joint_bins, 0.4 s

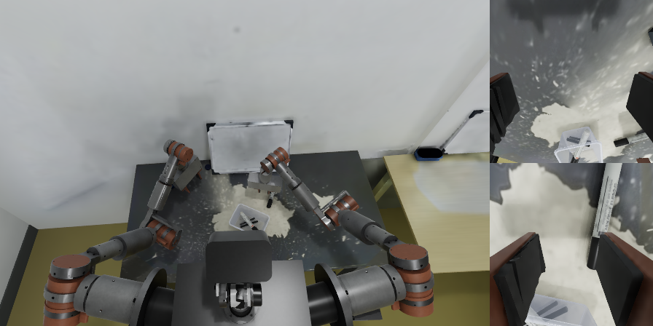R joints -48 91 63 -76 11 106 52, 501 -115 95, 17 -3 -98, -22 -97 -1, 35. L joints -126 -103 103 -87 -7 119 -86, 520 212 142, 1 -14 -99, 79 -61 9, 72. Camera -132 -4 1270, 56 -2 -83, -3 -100 0

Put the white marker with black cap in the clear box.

121 122 140 126 117 124 132 124 128 128 128 128 128 128 128 255
